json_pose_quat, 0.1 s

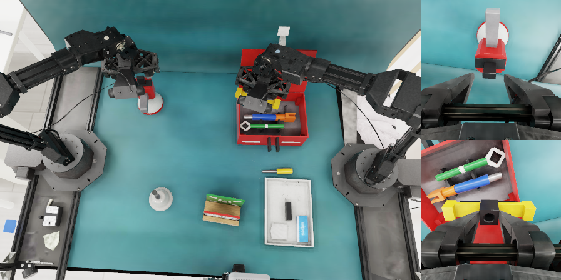R 205 -115 151, 1 0 -100, 28 96 0, 28. L 227 252 193, 14 -2 -99, -14 99 -4, 42. Camera -254 9 988, 34 2 -94, 5 -100 0
{"right": {"position": [0.205, -0.115, 0.151], "rotation": [0.003, 0.142, 0.990, -0.002], "gripper": 0.028}, "left": {"position": [0.227, 0.252, 0.193], "rotation": [0.069, -0.072, 0.995, -0.014], "gripper": 0.042}}

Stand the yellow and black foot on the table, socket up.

{"right": {"position": [0.189, -0.075, 0.160], "rotation": [0.000, 0.312, 0.950, 0.010], "gripper": 0.012}, "left": {"position": [0.213, 0.246, 0.224], "rotation": [0.084, -0.165, 0.973, -0.139]}}
